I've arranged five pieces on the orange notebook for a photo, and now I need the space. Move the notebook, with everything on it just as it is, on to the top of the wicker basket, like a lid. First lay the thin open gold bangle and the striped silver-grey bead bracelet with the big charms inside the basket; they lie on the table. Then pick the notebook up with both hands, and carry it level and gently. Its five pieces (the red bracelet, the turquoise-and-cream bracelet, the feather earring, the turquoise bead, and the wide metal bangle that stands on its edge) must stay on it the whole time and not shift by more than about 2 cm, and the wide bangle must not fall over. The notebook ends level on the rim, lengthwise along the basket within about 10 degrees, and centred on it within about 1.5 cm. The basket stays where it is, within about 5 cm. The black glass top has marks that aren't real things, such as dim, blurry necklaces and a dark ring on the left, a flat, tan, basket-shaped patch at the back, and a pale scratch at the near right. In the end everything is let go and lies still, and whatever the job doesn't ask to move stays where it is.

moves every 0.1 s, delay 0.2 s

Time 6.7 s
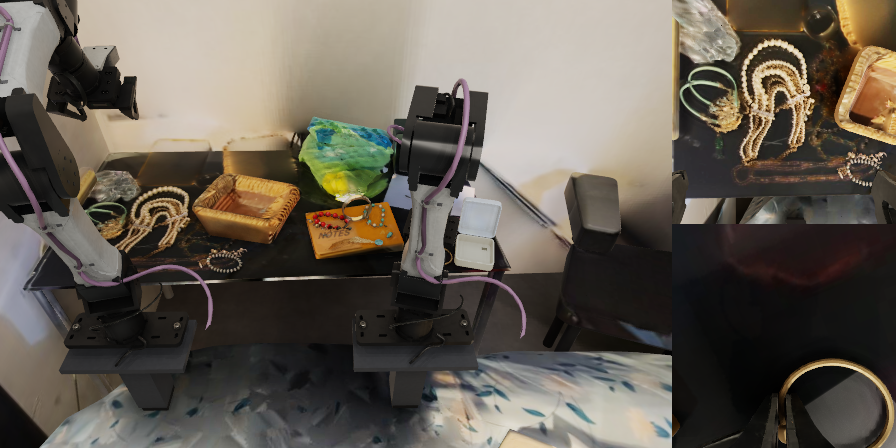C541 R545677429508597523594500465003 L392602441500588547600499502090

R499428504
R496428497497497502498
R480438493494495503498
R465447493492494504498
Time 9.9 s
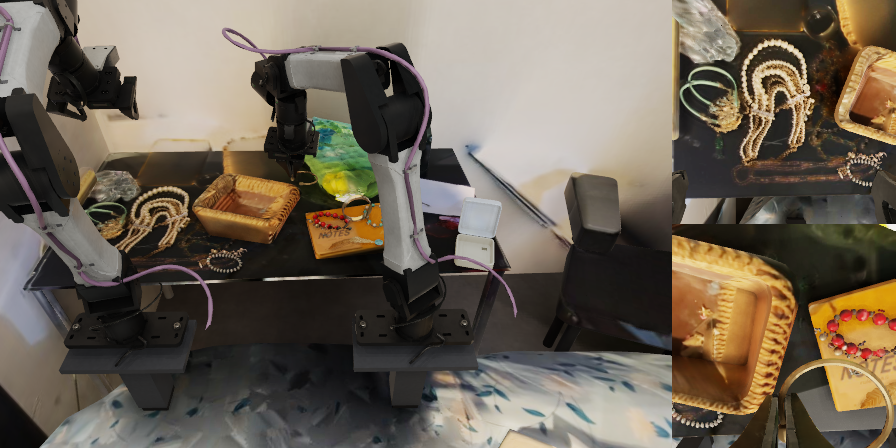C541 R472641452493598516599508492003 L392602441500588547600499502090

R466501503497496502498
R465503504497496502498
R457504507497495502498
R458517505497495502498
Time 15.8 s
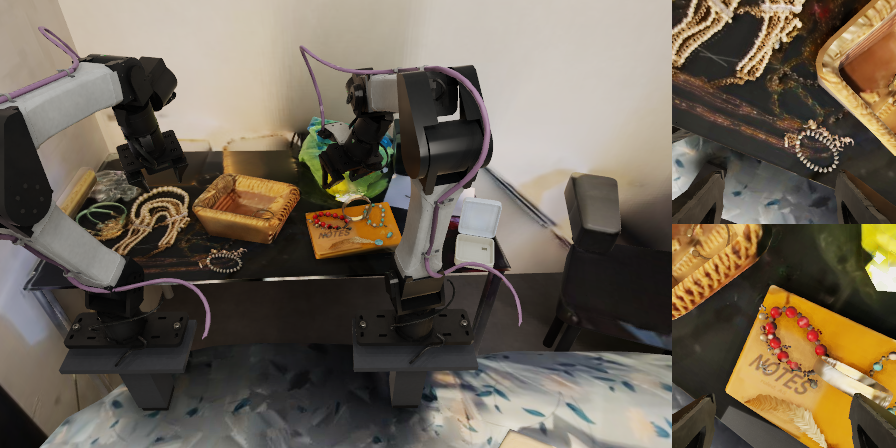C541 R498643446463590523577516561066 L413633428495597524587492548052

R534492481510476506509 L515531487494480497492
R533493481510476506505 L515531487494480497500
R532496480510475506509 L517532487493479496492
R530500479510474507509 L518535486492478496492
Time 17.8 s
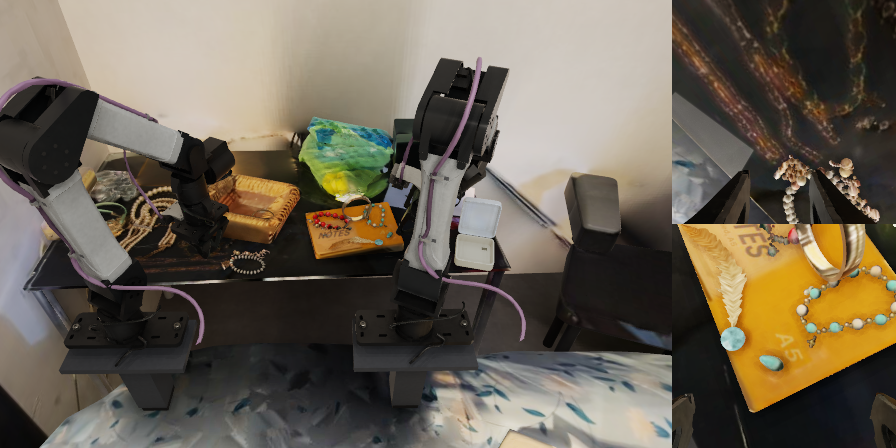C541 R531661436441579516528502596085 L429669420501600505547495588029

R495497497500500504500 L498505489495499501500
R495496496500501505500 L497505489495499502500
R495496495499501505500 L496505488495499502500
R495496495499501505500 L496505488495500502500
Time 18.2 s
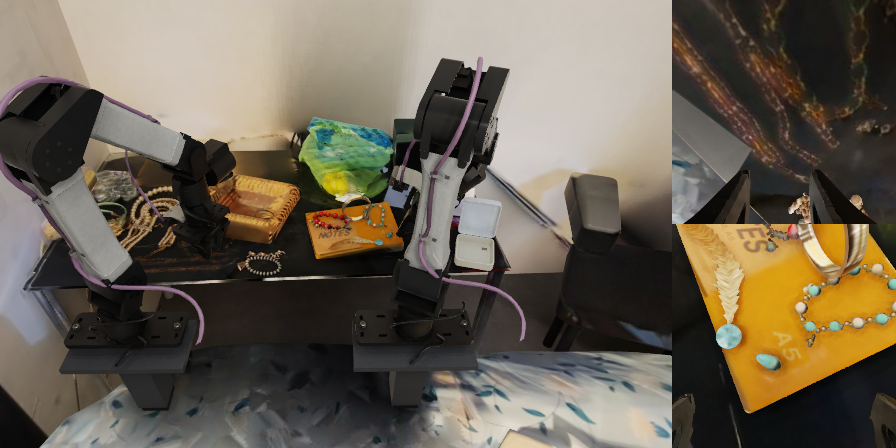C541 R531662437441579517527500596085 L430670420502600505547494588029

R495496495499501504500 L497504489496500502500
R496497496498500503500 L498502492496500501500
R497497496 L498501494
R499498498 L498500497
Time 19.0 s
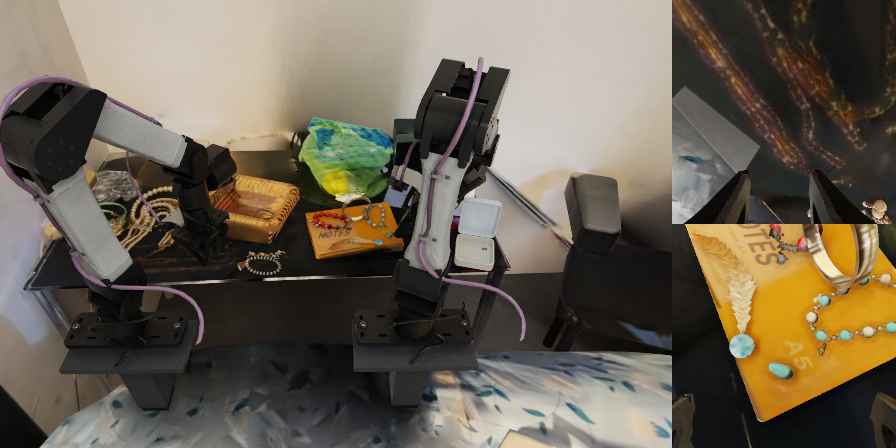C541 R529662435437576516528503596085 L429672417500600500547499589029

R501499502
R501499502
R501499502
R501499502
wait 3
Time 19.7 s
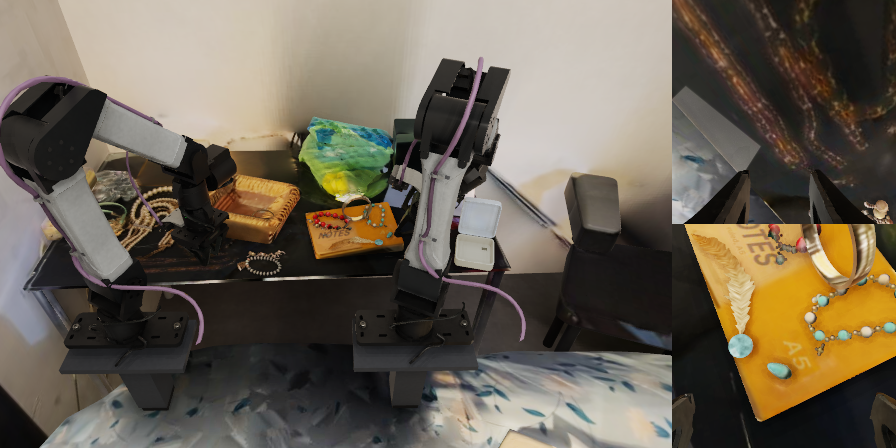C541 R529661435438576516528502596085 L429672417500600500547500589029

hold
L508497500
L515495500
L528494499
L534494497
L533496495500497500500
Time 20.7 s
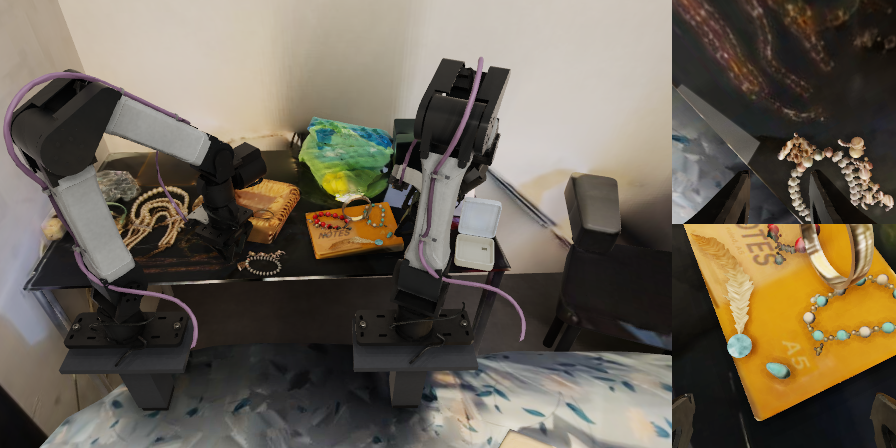C541 R530661436438576516528502596085 L443670416501600501549499587029

L512502500501495500500
L511502501501496500500
L512502502501497499500
L512502502501497499500
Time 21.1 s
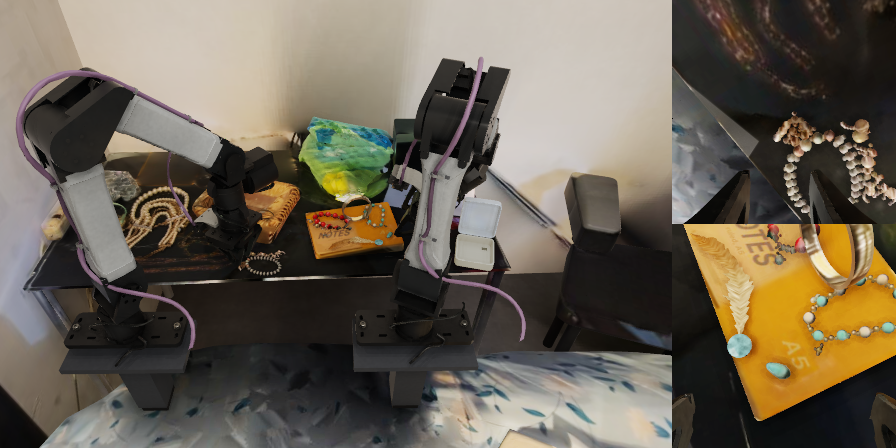C541 R530661436438576516528502596085 L446671415500600500547500589029

L512501502502497499500
L509501501
L506500501
L504500502
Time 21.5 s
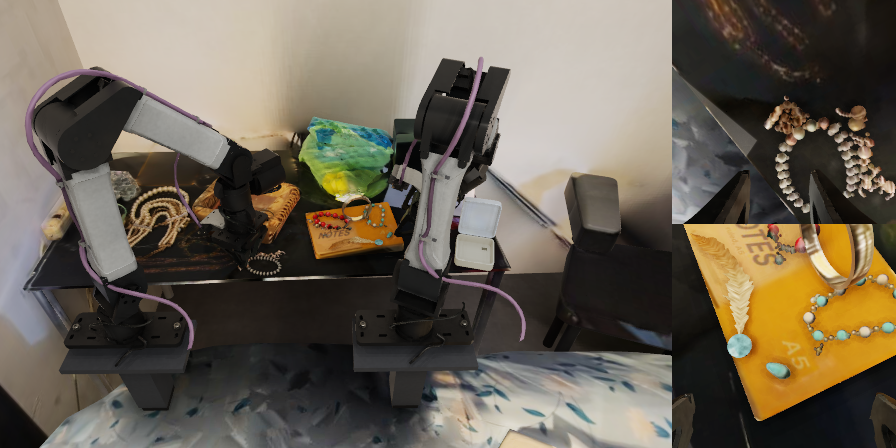C541 R530661436438576516528502596085 L449671415500600500545500589029

L503500502
L503500502
L503500502
L502500502
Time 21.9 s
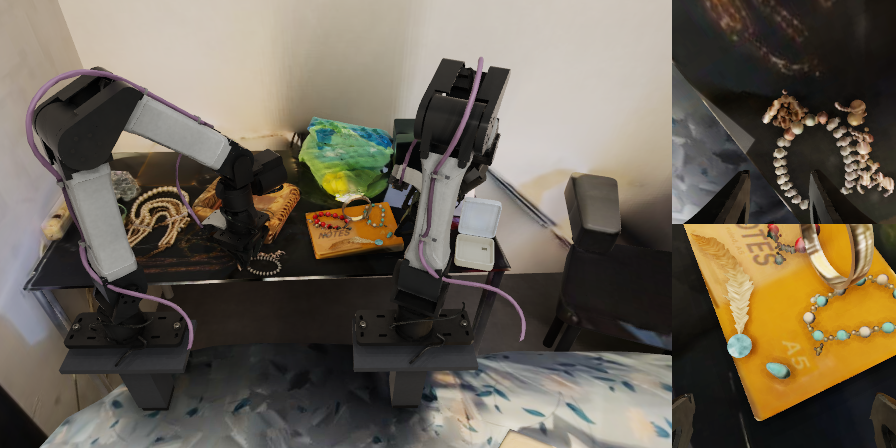C541 R530661436438576516528502596085 L450671415500600500544500590029

L501500502
hold
hold
hold
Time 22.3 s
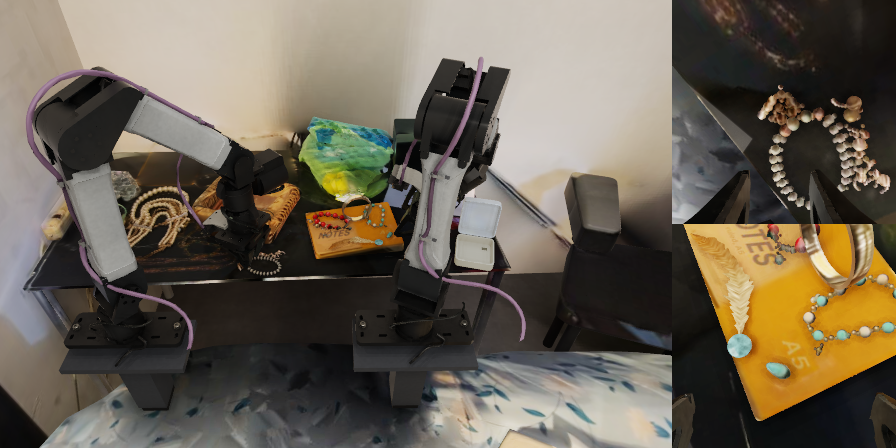C541 R530661436438576516528502596085 L451671415501600501544499590029

hold
L500503499
L502506498
L502507497
L501508496
L500509496499501501500
L498509495
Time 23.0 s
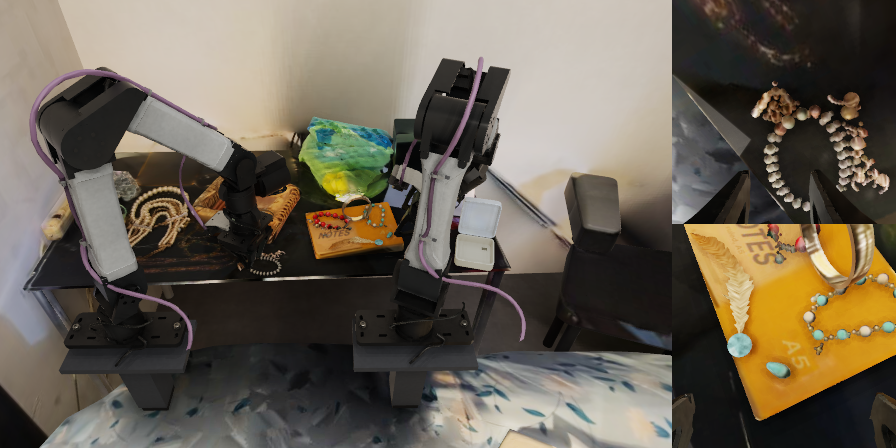C541 R530661436438577516528502596085 L452672415501600502544498590029

L497511494
L497511494
L497511493
L496511494
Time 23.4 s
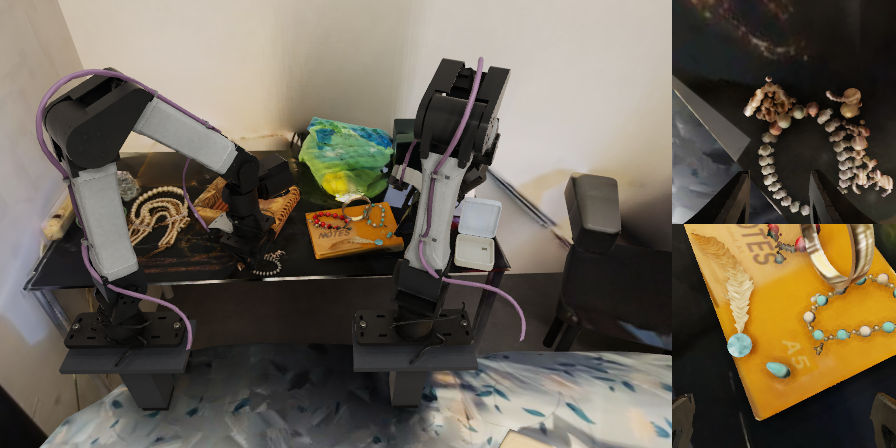C541 R530661436438577516528502596085 L453674415501600502545498589029

L496512495
L495511496
L495512495
L495512495
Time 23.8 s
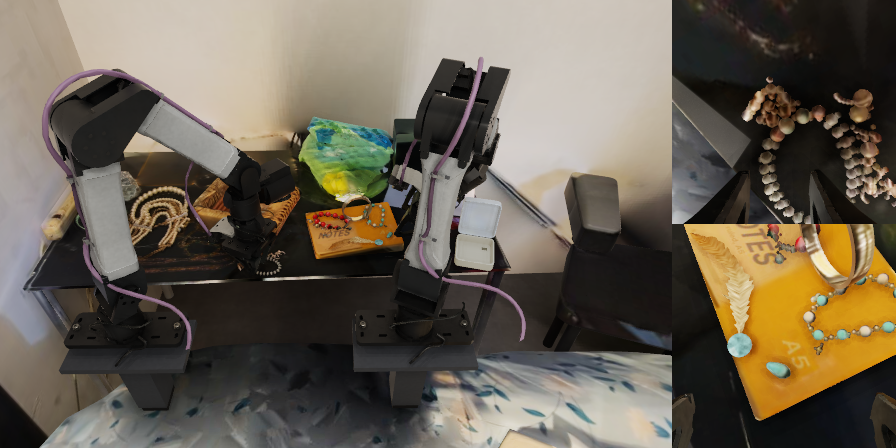C541 R530661436438577516528502596085 L453676415501600502545498589029

L495511496
L495512496
L500500500500500500500
hold
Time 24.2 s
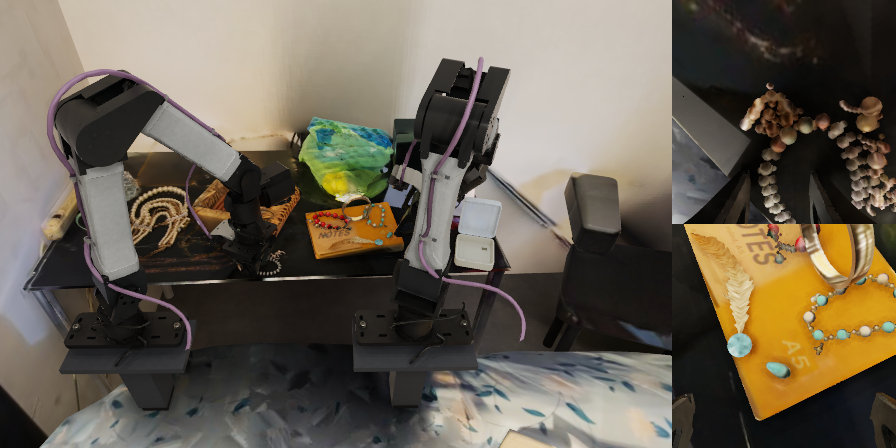C541 R530661436438577516528502596085 L453678415501600502545498589029

L500499500
hold
L500500500500500500471
L499500499500500500471
L499500499500500500489
L499500499500500500494
L499500499500500500494
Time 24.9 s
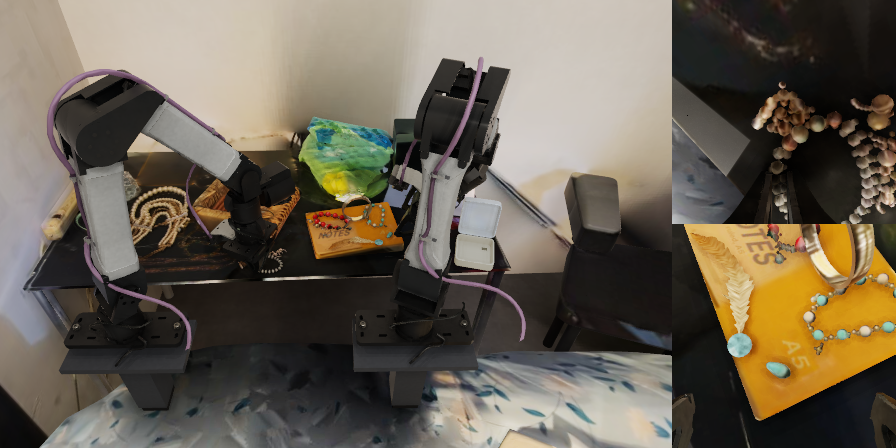C541 R530661436438577516528502596085 L453678415501600502545497589007

L499500499500500500494
L499491499500501500494
L499482499500503500494
L499461499500506500494
L500442500501508500494
L500429500501511500494
L495428495500512502494
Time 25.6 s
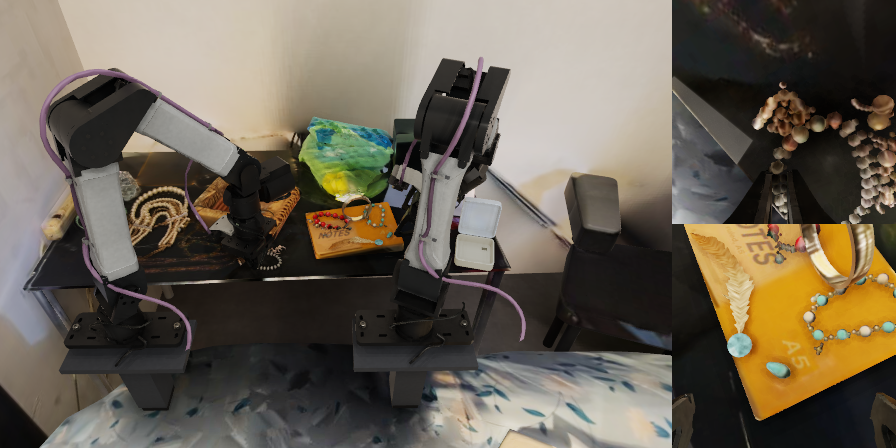C541 R530661436438577516528502596085 L454672415502600502546497589007

L486434498498514504494
L479439502497515506494
L475455508498520506494
L474470512499524506494
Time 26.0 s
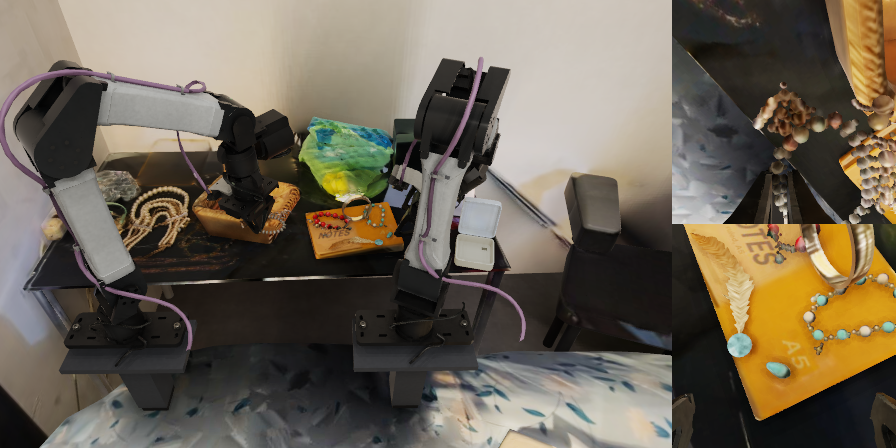C541 R530661436438577516528502596085 L456648419505600506557492582007

L474484515499527505494
L477489520500529504494
L479493528502530503494
L480498532502531502494
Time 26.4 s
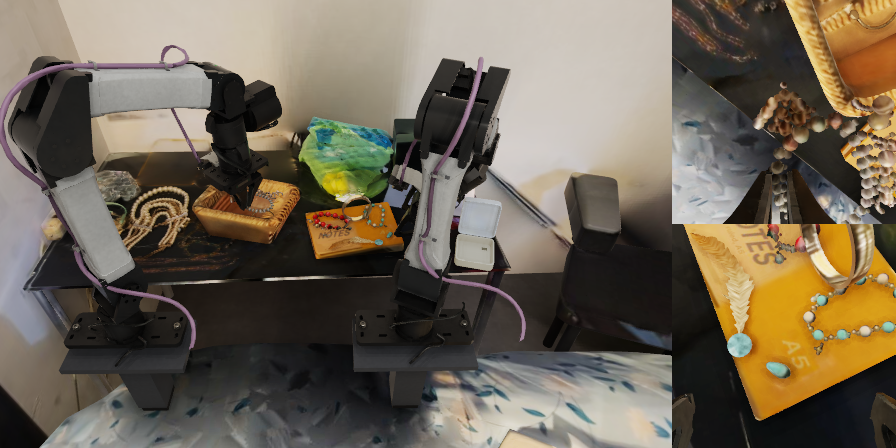C541 R530661436438577516528502596085 L450641424503600505570494571007

L480501535502532502494
L481501537502532502494
L484500537503531501494
L488500535504529500494
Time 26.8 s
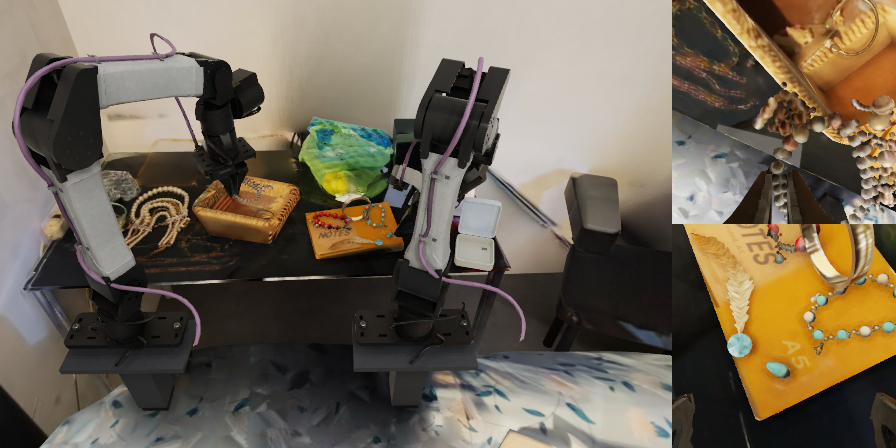C541 R530661436438577516528502596085 L443640433501600505585496552007

L490499529504525499494
L493499525503522499494
L495498522503518499494
L497498520503515498494
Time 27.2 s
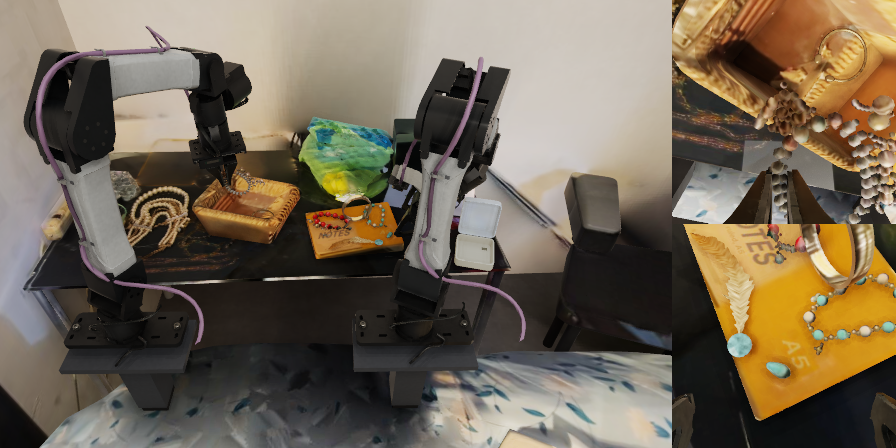C541 R530661436438577516528502596085 L438641443501600506595497530007

L497499517503512498494
L498498516502511498494
L499498515502510498494
L500498514502508498494
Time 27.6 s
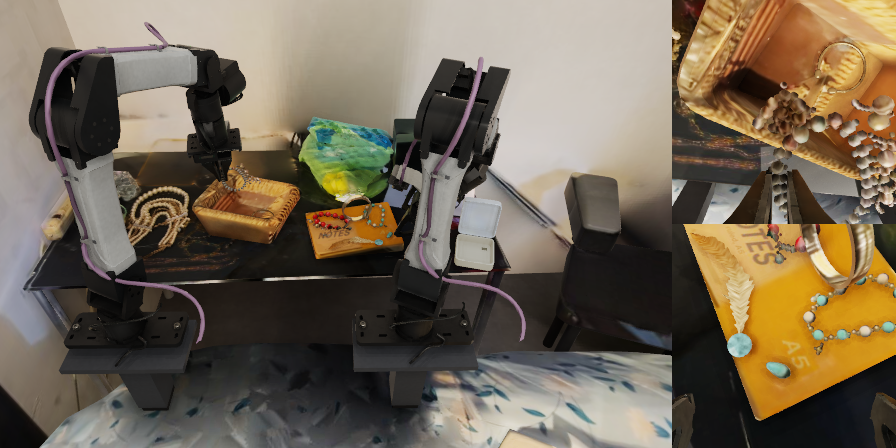C541 R530661436438577516528502596085 L435642447502600507598497518007

L499499512502507498494
L499498512502507497494
L500498511502505497494
L502498510502504497494
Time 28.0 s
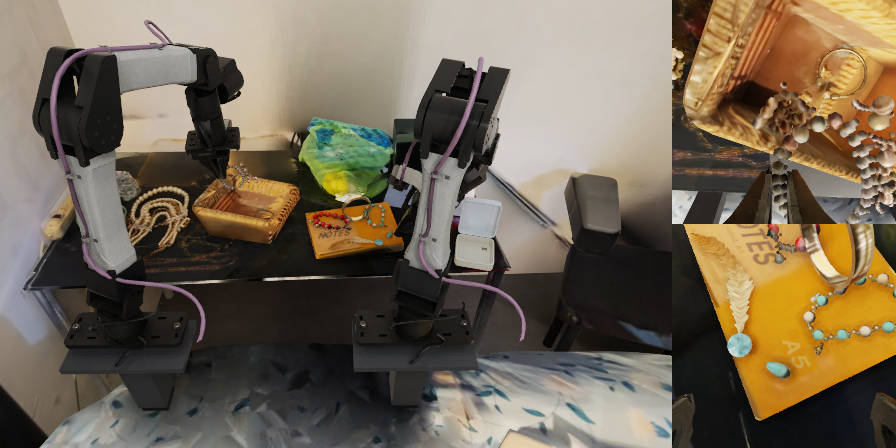C541 R530661436438577516528502596085 L434642450501600507599498511007

L503498508502503497494
L503498508502502497494
L503498507502501497494
L503498507502501497494
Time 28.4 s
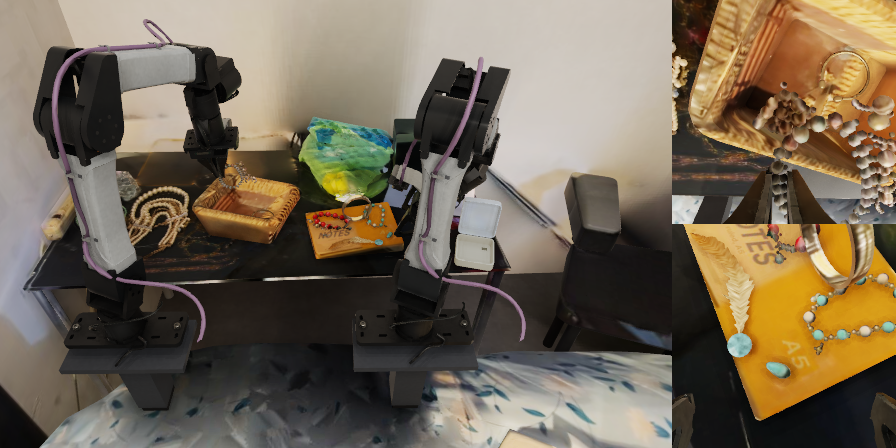C541 R530661436438577516528502596085 L434642450501600507600498508007

L503498506
L502499504
L501499502
hold
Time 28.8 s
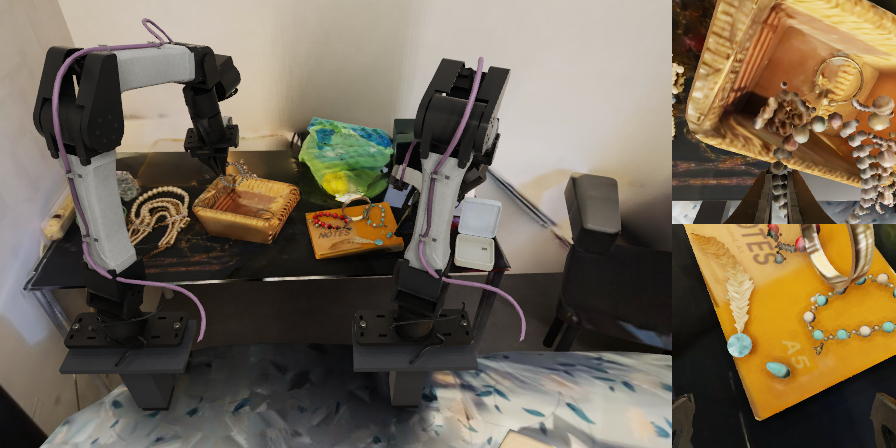C541 R530661436438577516528502596085 L434641452503600509600496507007

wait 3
L501509501
L503517503
L504532504
L505544503498501501494
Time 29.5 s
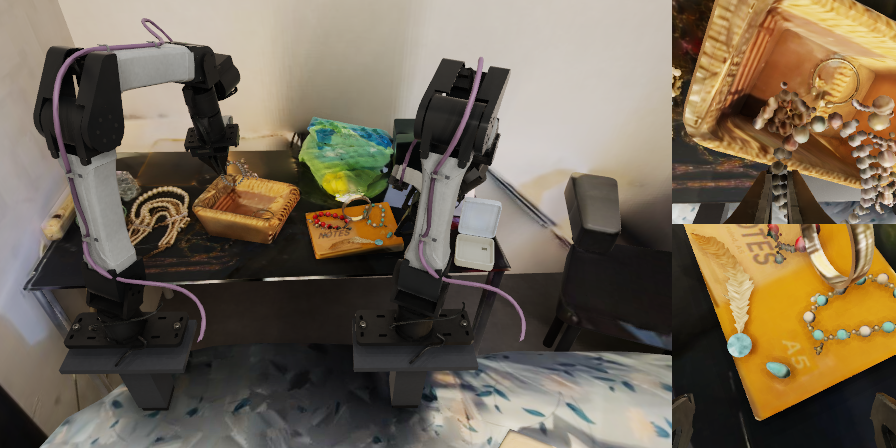C541 R530661436438577516528502596085 L434642453504599509600495507007

L505544503
L505544504
L504540503
L504537502
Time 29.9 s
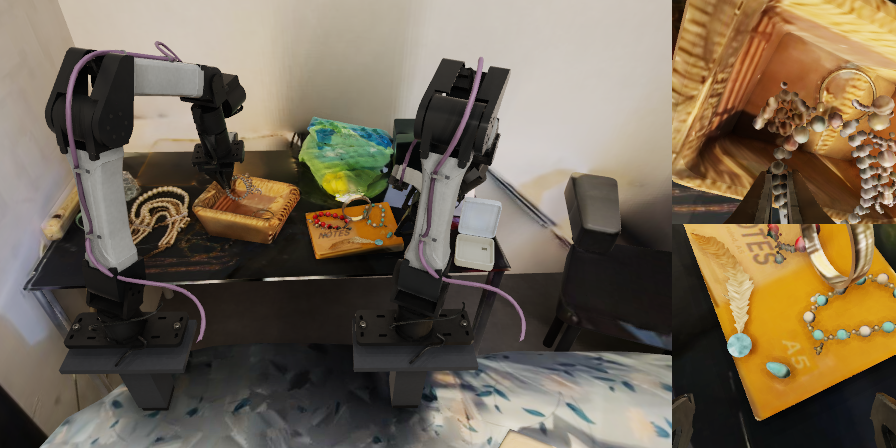C541 R530661436438577516528502596085 L435653454503600507600496507007

L503529501
L503524501
L503521500
L502521497
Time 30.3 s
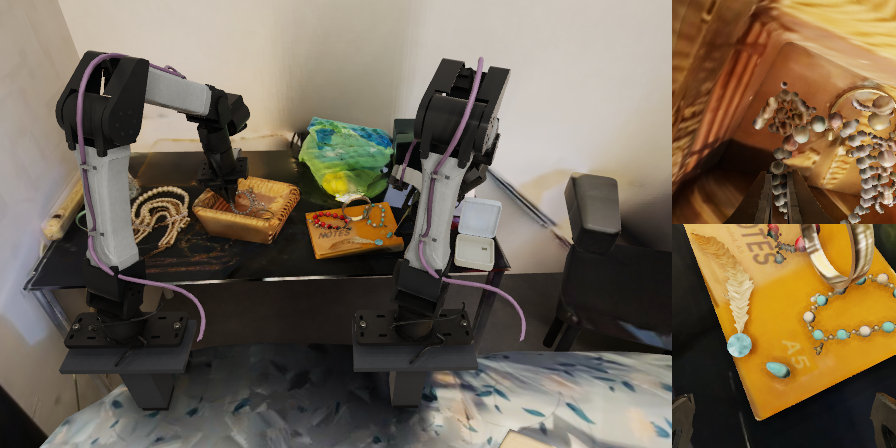C541 R530661436438577516528502596085 L436664455504600508600496507007

L501520496
L501517495
L501515495
L501514494
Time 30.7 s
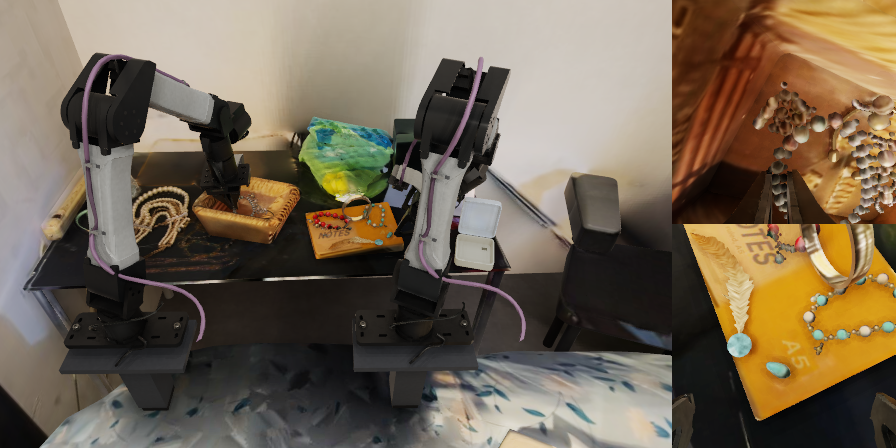C541 R530661436438577516528502596085 L436669456504600509600495507007

L500515493
L500515493
L500512492499500501514
L500509492499500501514
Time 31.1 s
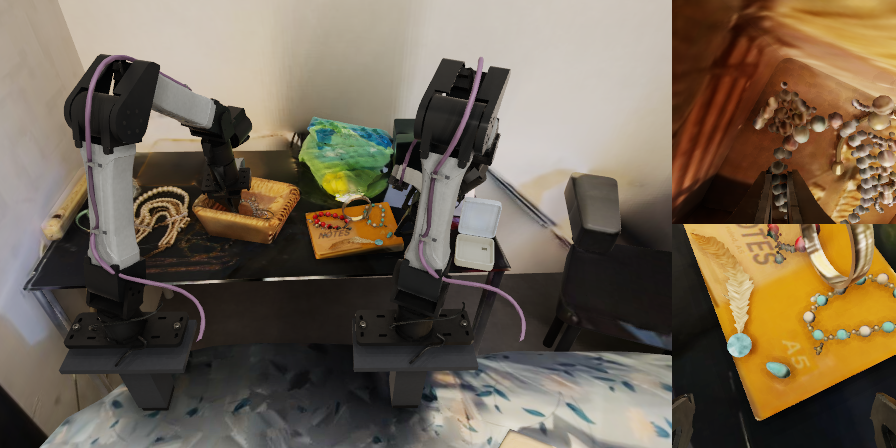C541 R530661436438577516528502596085 L436671456504599509600495507007

L500506492499500501511
L500505493
L500505492
L500504493
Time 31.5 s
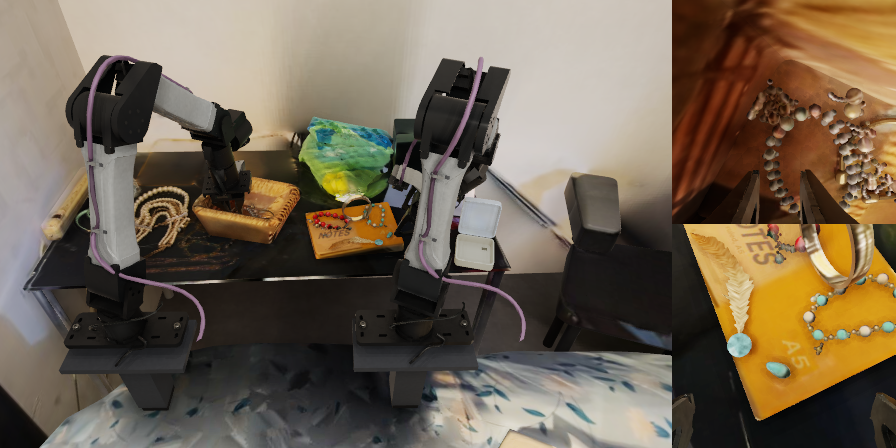C541 R530661436438577516528502596085 L436673456505599510600495507019

L500502495
hold
hold
hold
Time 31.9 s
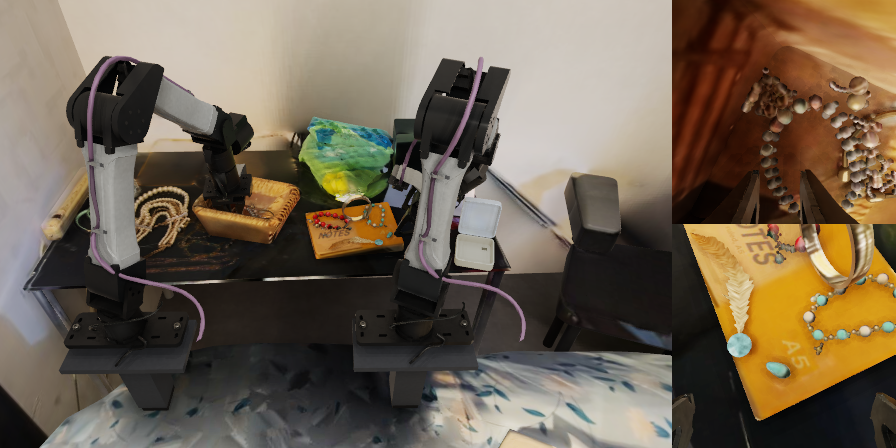C541 R530661436438577516528502596085 L436674455504600509600495506019

hold
L500488500500501500500
L500477501501502500500
L500454501502504499500
L501432503505506498500
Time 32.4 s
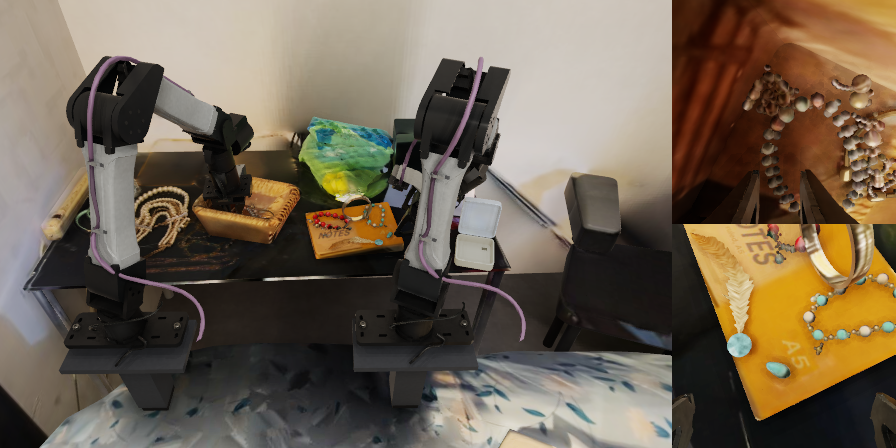C541 R530661436438577516528502596085 L436674454504600507600496507019

L506418501507507498500
L510416495506508498500
L519436482506513499512
L527455474506518499512
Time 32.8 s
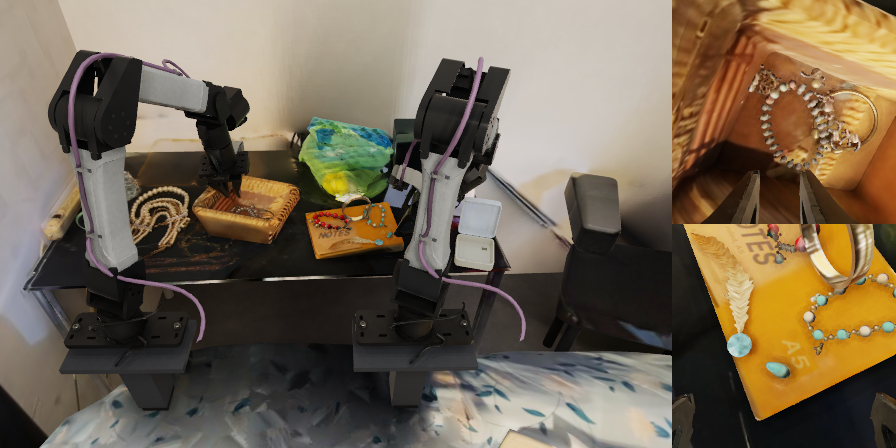C541 R530661436438577516528502596085 L438656456507599514600493503019

L531475469507519499520
L533486472509518499514
L530493478509516498507
L533493484512515497513
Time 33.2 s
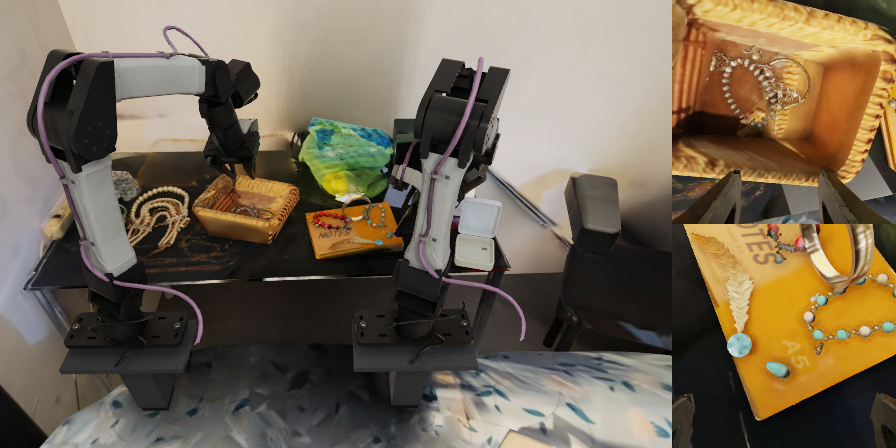C541 R530661436438577516528502596085 L447643448512598519599491486041

L535492488514514496513
L537490488515514496507
L538489489515514495514
L539489490515513495514
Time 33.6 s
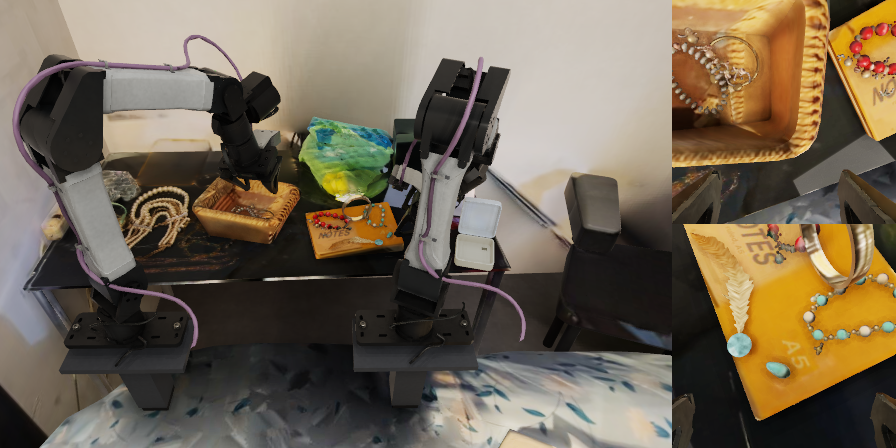C541 R530661436438577516528502596085 L458644439517596522594491468057

L538489490515512495507
L539491489516514494513
L539494489516514493513
L533494494515512493507
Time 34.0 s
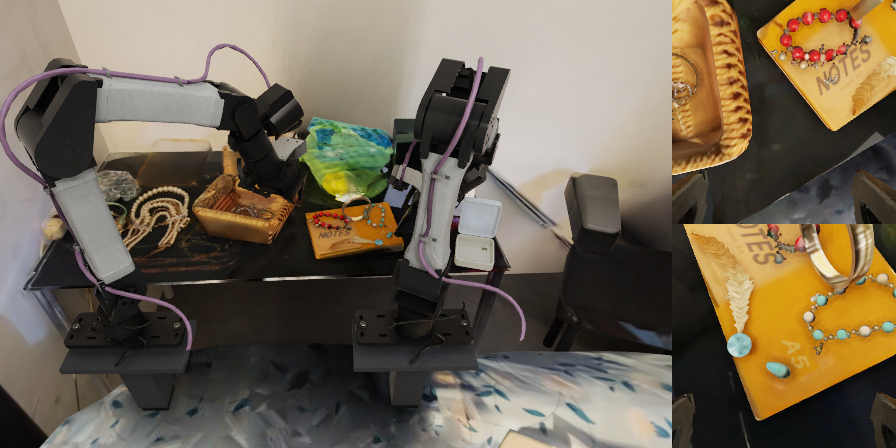C541 R530661436438577516528502596085 L470644432524593528587492452073

L531502498515512493506
L528510500515512493506
L526515500514512494500
L522516504512510494500
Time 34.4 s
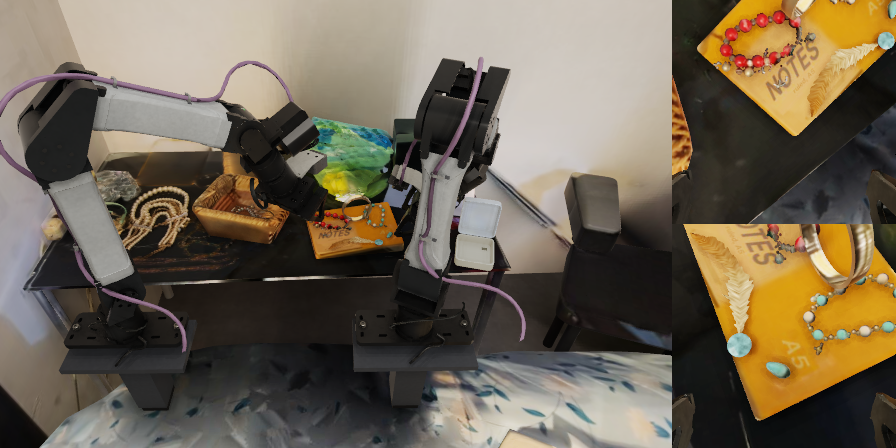C541 R530661436438577516528502596085 L480648425532589533578495438088

L518513510511507494500
L514513512510505495500
L512511511509504495500
L511507510508504496500
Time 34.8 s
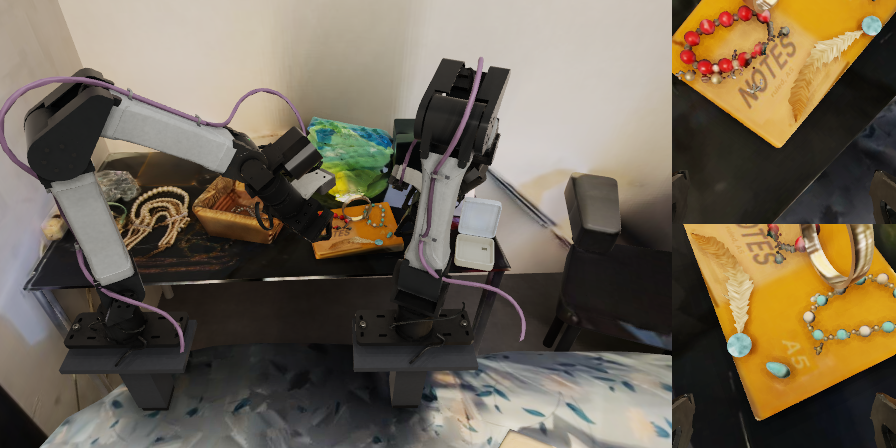C541 R530661436438577516528502596085 L483655424537586535573497432088

L510505508507504496500
L510503508506503496500
L509504507505503497500
L508505506505503498500
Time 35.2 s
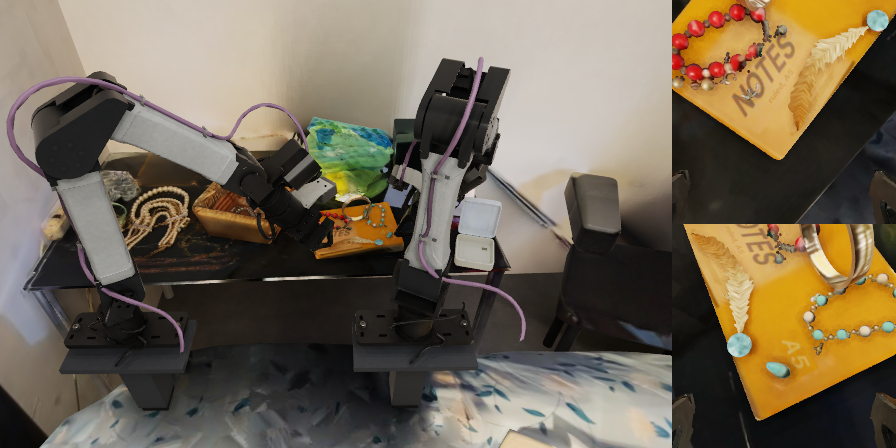C541 R530661436438577516528502596085 L484659424539584537571498430088

L507506506505503498500
L506504505504502498500
L506500505504502498500
L507497506504502498500
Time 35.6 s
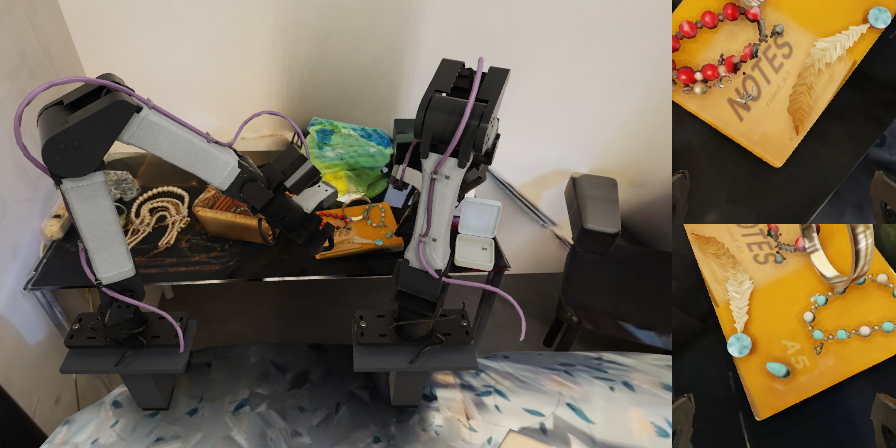C541 R530661436438577516528502596085 L484662425541583538570499429088

L506497505504502498500
L505497505503501498500
L505498504503501499500
L504498504
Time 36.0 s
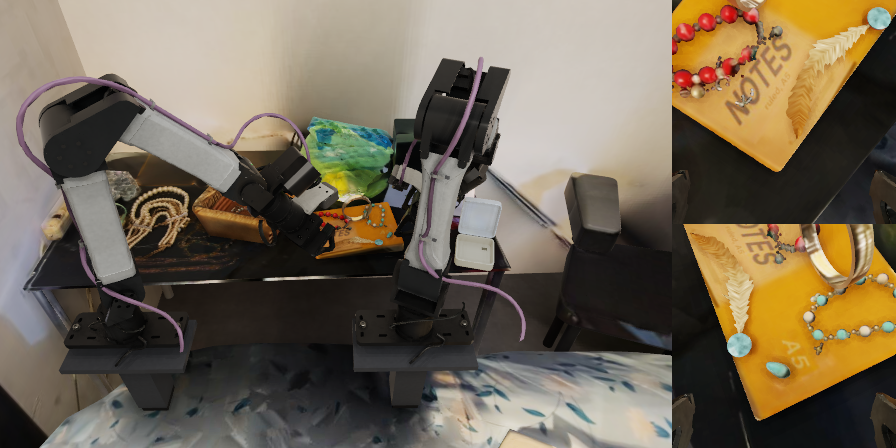C541 R530661436438577516528502596085 L485662425542582539569499428088

L503499503
L502498503
L501498502
L501498501
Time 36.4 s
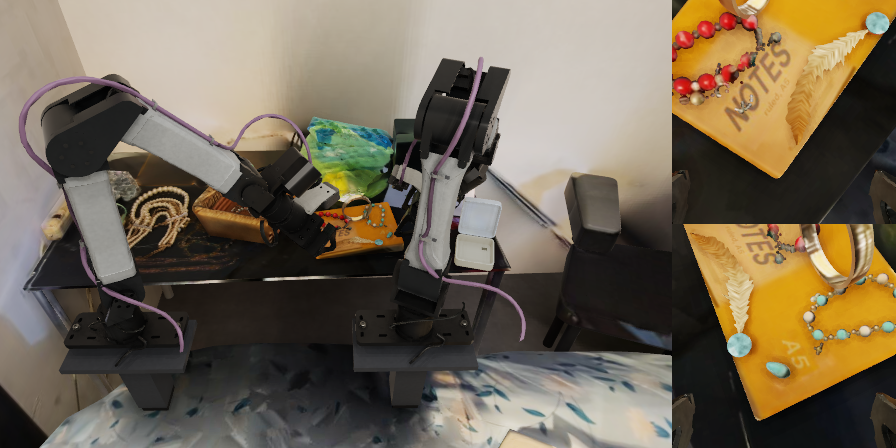C541 R530661436438577516528502596085 L486662426542581540569500427088

L501498501
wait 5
R500511500 L501509503
R500521500 L500520505
R500521499 L500520504
R498526497 L498522504
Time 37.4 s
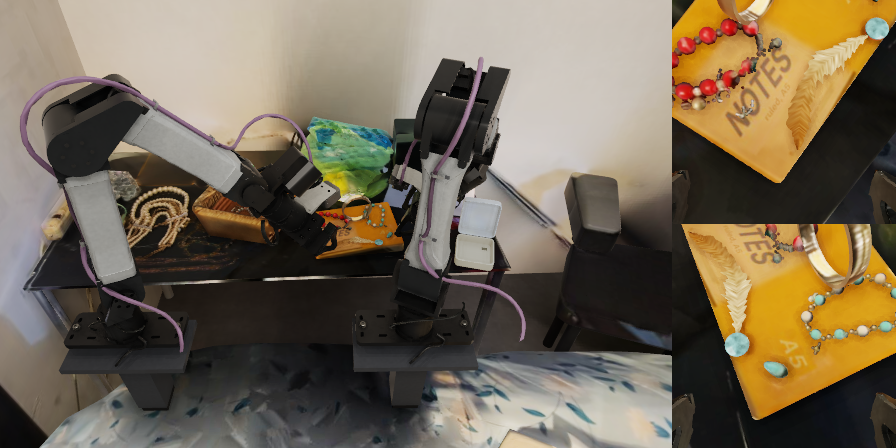C541 R530662436438577517528501596085 L486663426543581540569500427088

R498526497 L498520504
R498526497 L497521504
R498523496 L496520503
R497520498 L496516503
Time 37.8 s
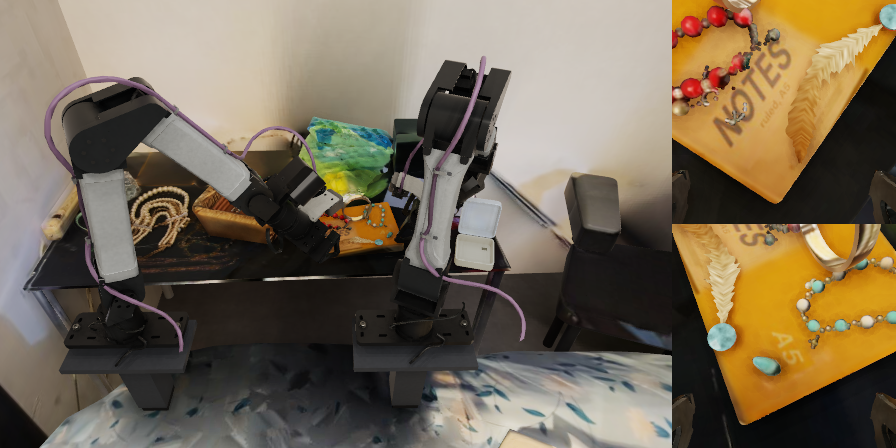C541 R530667437439577518528500596085 L487669427542581541568501427088

R496517499 L498512504
R495517499 L497512504
R494515497497501502500 L497511503
R492514497497501502500 L497511503
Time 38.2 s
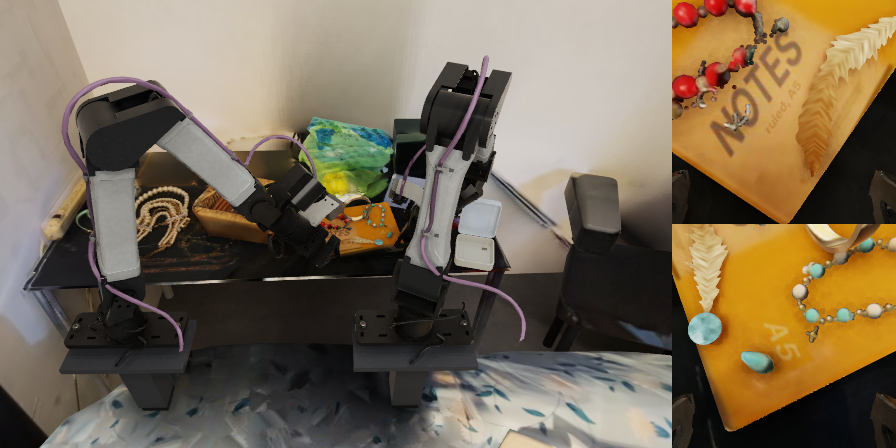C541 R531671438439577519528499596085 L487673429542581541569501427088

R492513498497500502500 L497510503
R491512499497500502500 L497509503
R492511497497500502500 L498507502
R494509497497500502500 L498505501
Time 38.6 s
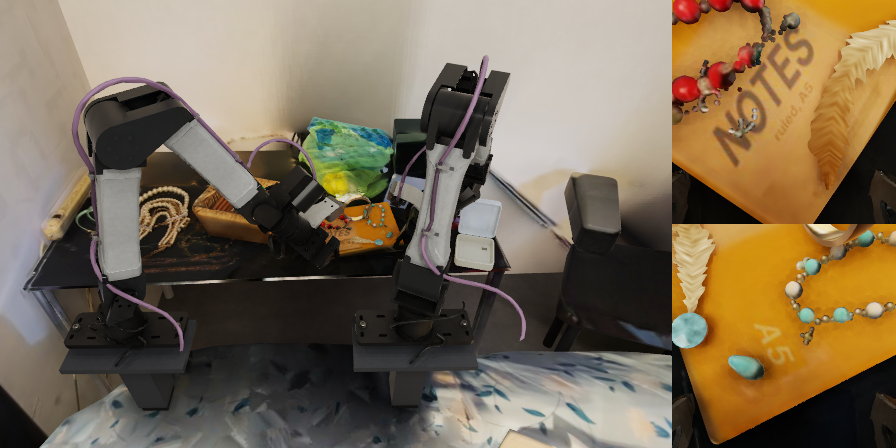C541 R530674439439577519529499596085 L487675431542581541569501427088

R495508497498500502500 L499503500
R495508497498500502500 L498503499
R495507497 L498503499
R495507497498500502500 L498503499
